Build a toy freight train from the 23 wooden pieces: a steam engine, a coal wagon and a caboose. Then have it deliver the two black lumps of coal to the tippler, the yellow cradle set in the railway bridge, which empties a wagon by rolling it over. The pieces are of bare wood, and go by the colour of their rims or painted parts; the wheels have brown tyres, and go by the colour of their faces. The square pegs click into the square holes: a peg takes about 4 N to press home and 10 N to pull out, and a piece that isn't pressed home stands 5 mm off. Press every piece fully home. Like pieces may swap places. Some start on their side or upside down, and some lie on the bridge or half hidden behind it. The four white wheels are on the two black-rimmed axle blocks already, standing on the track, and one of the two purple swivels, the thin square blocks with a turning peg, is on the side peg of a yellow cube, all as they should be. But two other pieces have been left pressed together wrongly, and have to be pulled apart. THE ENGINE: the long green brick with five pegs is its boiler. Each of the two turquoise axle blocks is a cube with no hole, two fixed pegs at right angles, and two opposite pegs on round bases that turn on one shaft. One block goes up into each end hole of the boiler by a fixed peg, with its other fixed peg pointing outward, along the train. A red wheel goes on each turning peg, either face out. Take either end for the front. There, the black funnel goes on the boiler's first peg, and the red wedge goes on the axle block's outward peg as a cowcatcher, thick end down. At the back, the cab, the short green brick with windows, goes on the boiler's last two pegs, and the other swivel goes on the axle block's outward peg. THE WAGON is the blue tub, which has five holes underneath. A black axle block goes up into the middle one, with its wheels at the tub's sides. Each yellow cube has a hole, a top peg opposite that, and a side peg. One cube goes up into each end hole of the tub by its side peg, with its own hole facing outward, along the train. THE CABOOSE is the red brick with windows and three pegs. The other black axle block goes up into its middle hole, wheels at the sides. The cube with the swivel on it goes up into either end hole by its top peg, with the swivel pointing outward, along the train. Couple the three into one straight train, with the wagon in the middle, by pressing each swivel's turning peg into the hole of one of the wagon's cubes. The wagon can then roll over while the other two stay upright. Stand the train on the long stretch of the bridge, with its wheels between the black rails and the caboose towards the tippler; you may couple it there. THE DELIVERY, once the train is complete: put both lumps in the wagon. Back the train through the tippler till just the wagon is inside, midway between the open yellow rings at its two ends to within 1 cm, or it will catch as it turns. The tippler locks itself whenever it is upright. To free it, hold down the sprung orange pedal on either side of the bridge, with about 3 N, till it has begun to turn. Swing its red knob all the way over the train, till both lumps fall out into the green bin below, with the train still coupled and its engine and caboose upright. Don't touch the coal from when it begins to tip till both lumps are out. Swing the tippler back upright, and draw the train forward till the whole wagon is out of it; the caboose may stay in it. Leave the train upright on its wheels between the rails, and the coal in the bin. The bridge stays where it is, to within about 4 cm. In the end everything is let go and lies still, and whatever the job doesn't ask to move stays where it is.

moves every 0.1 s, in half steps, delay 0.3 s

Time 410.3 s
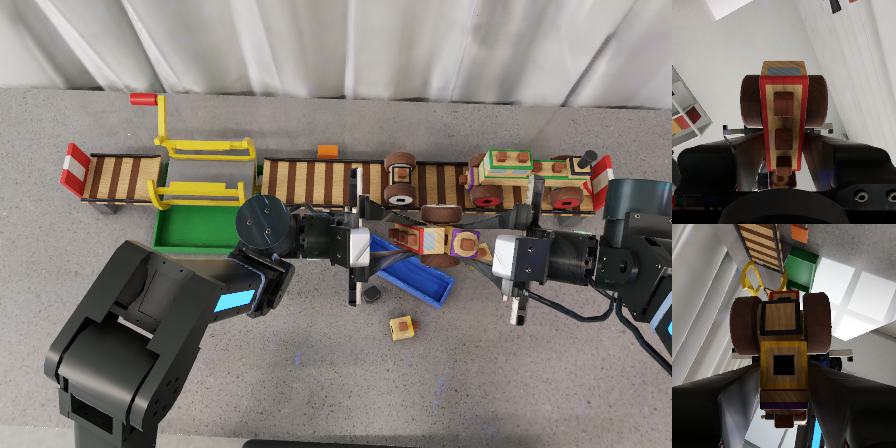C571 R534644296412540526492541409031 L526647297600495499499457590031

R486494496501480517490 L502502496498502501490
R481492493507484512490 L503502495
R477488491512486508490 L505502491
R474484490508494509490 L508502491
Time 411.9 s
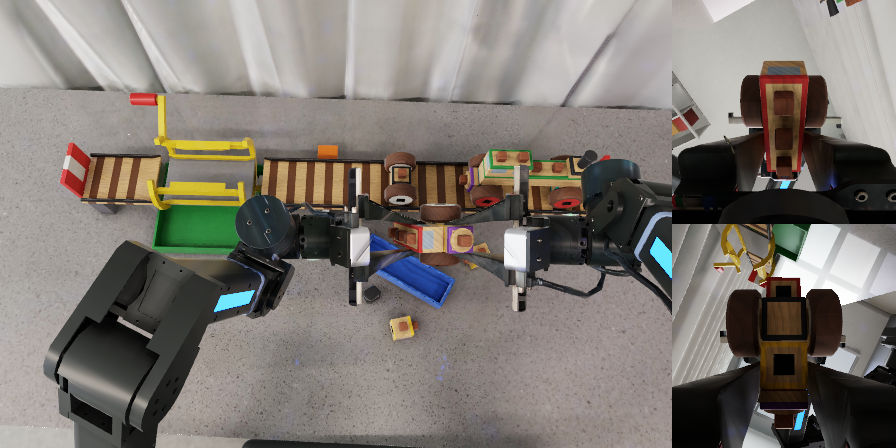C571 R532644297405529511503543410031 L526647297600495500498457590031

R473480489499494514490 L516504484496506501490
R473480489497494515490 L516504484496504501490
R473480489499494514490 L516506484497506503490
R473480489499494514490 L516506484497506503490
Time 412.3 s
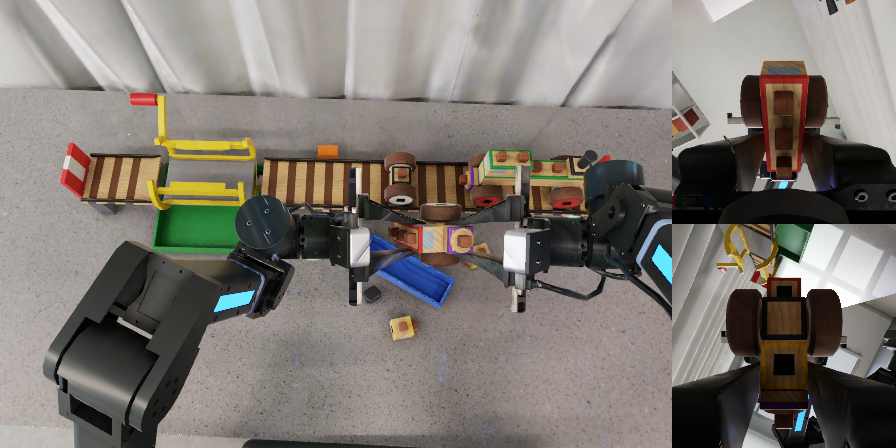C571 R532643297405529512502544410031 L526646297600495500498456590031

R474480490499494514490 L516506484496504501490
R474478490499494514490 L516504484496504501490
R473478489499494514490 L516504484496504501490
R482484491502496509490 L511504488
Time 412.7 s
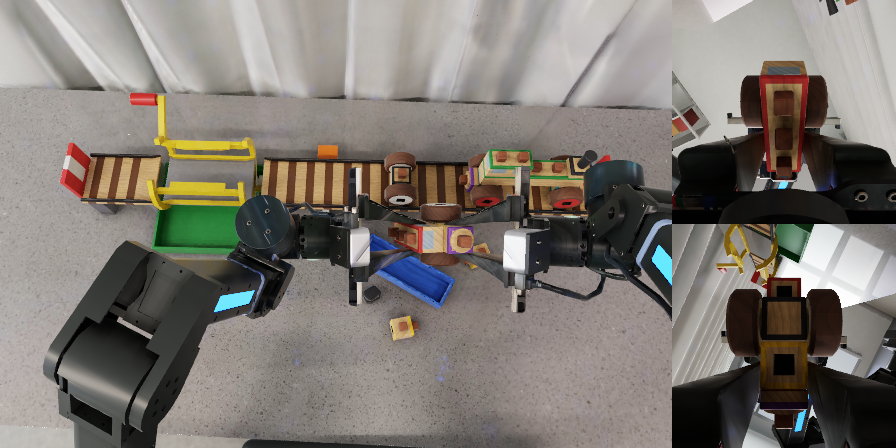C571 R532644297405529512502544410031 L526647297600495500498456590031

R488488495507496505490 L506504492498502501490
R493492498508498501490 L503502495
R497496500509498498490 L500504497
R501500502509498495490 L499504498496500501490
R504504502509500492490 L497506500
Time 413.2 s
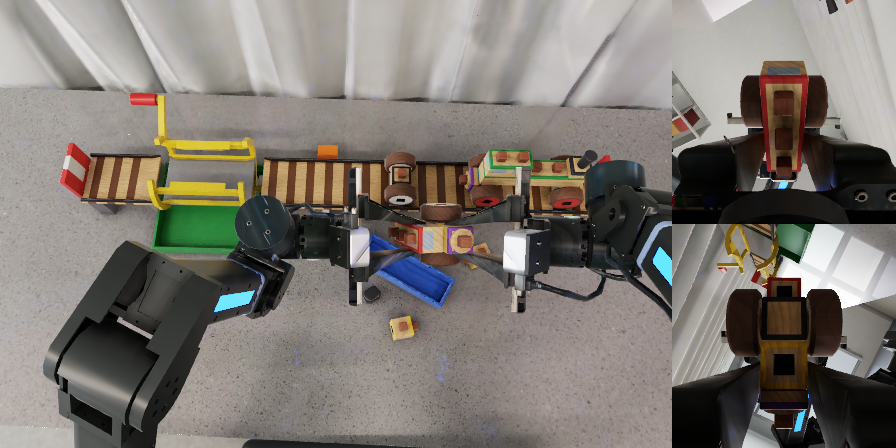C571 R532643297405529513502545411031 L526646297600494499498455590031

R507508502493500501490 L496504501
R507512502475500508490 L494506502496500501490
R506510501487500503490 L493506501
R506506498505502496490 L493500498
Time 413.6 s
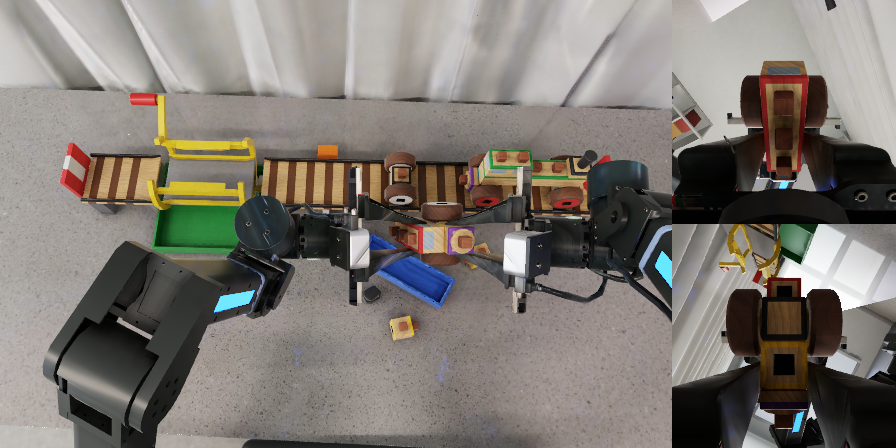C571 R532643297405529513502546411031 L526646297600494499498454589031

R504502499506502495490 L495498497
R504504502 L493498498
R504506502 L493500498
R504506502 L494500499
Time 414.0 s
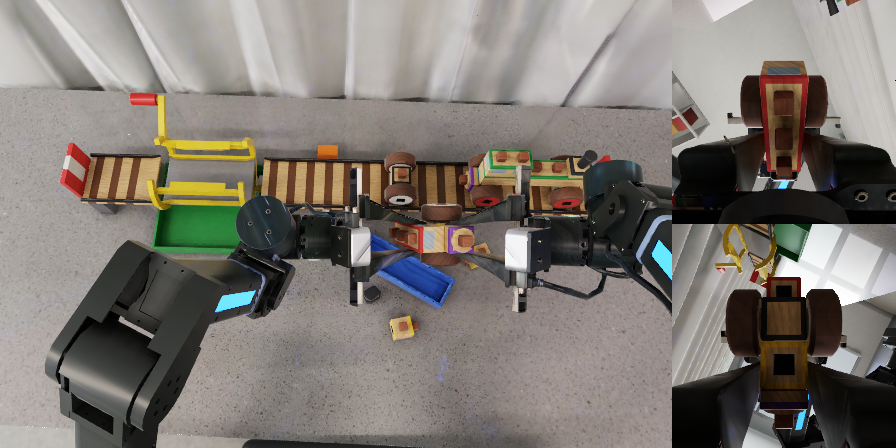C571 R532644297405529512502543410031 L527647297600494500498457590031

R506506501 L494500499
R506506501 L496500498
R506506501 L496500498
R506504501
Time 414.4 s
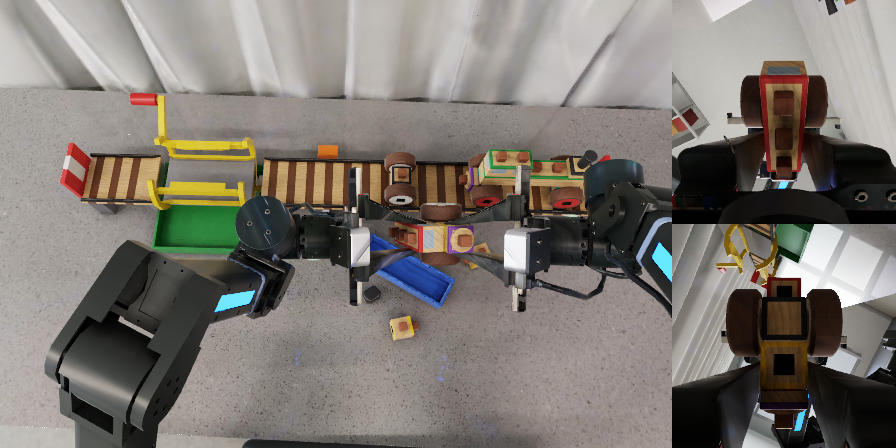C571 R532644297405529512502544410031 L526647297600494500498456590031

R506504501
R506504501
R503502500 L499500498
R497498500500500500490 L502500499
L502502499500500500516
L502502499500500500516
L502502499498500501514
L506502498
L507504496
L507504496
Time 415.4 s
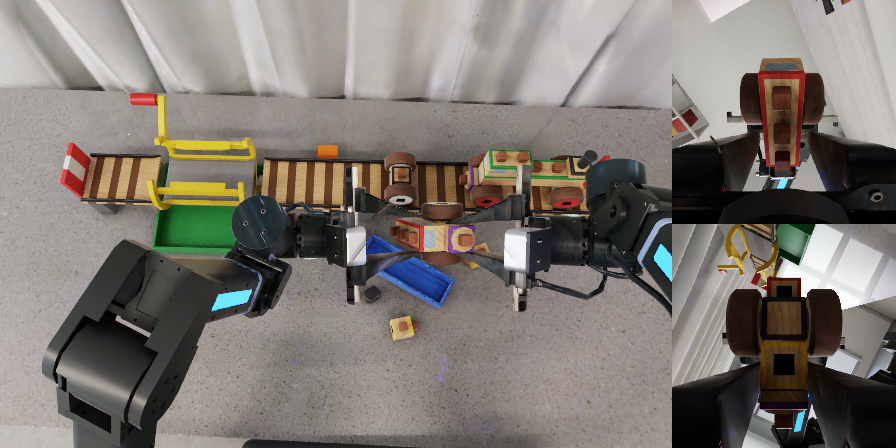C571 R532644297405530512502544410031 L525646298600494500497456590045

L504502499
hold
hold
L480502501
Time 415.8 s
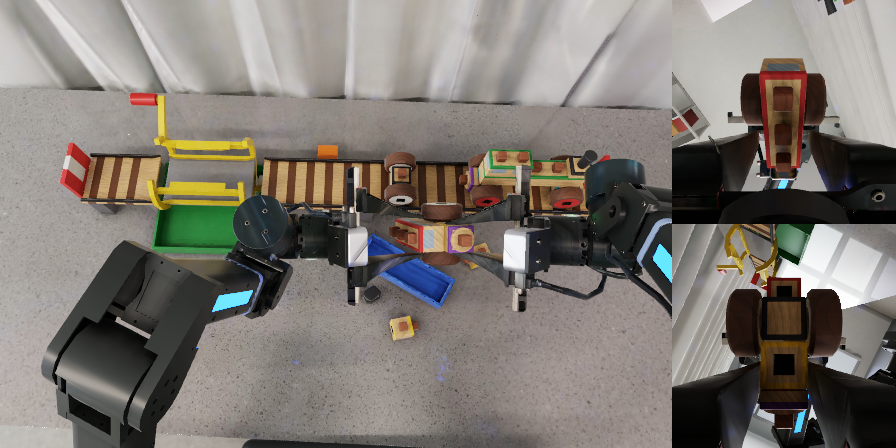C571 R532644297405530512502544410031 L526646297600494500498456590046

L457502502
L446502503494500499500
L449498504489500499500
R501492504488504502490 L463496502479502499500
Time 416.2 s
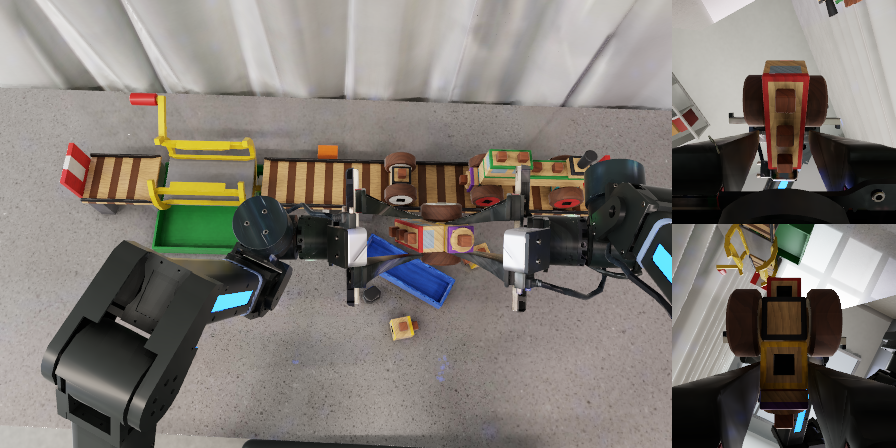C571 R532644297405530512502544410031 L524647297600495500498457590046

R499486508477508504490 L473494505470502499500
R496480511468510503490 L481492508462500498500
R495476512466512503490 L485494510457498499500
R497474513461514504490 L486494512455498499500
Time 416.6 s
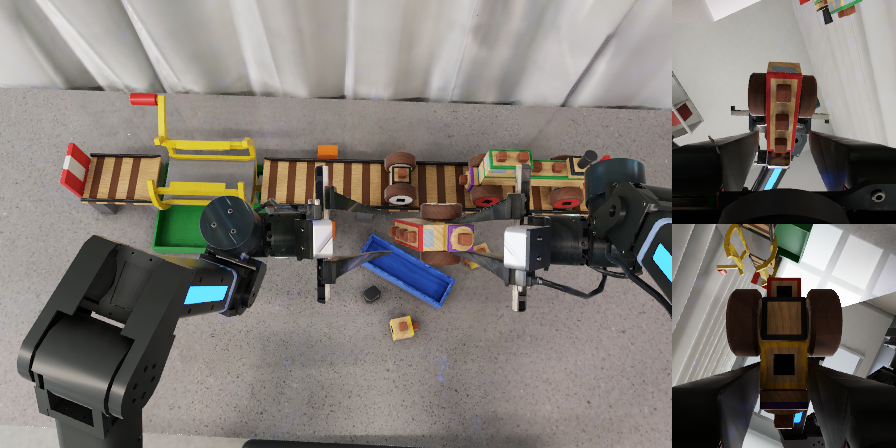C571 R532643298405529512500540408031 L516647298600495501497465594046

R499476514460514502490 L486494512455498499500
R497480515459514503490 L486494512453500497500
R496484514459514503490 L487494513453500497500
R496490514459516503490 L486492514455498496500
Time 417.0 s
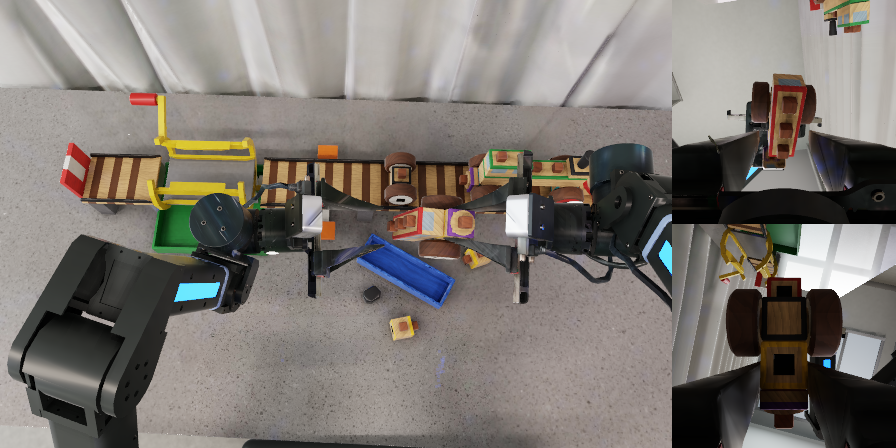C571 R531638300405529513493519402031 L513647300600495503496490599046

R497494515460516502490 L486494514455498496500
R497496518462516501490 L486494514455498496500
R498500520462516501490 L486492514456498497500
R498502520463516502490 L486492514456498495500
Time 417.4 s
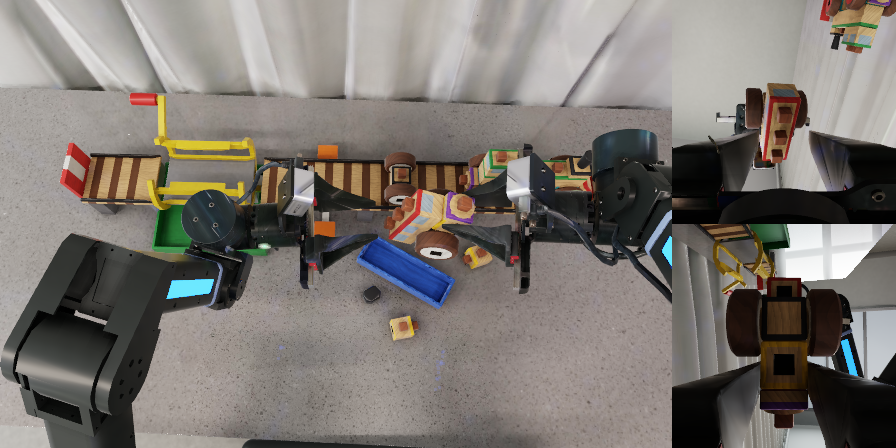C571 R530635302405529513484492402031 L511646302600494506496519598046

R498502520464516501490 L484492516456498495500
R498502520464516501490 L484492516456498495500
R497502521464516501490 L484494516456498495500
R498500523466516503490 L486492514456498495500
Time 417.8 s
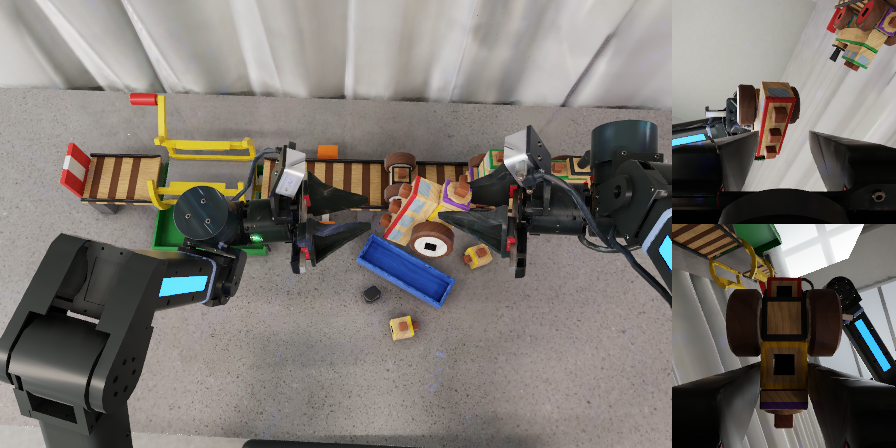C571 R529634304406529515476467409031 L509645304600494508495546589046

R498500523466516503490 L486492514456498495500
R498500523466516503490 L484492516455498493500
R498500523466516503490 L484490516457498492500
R498500523466516503490 L484488516458498493500
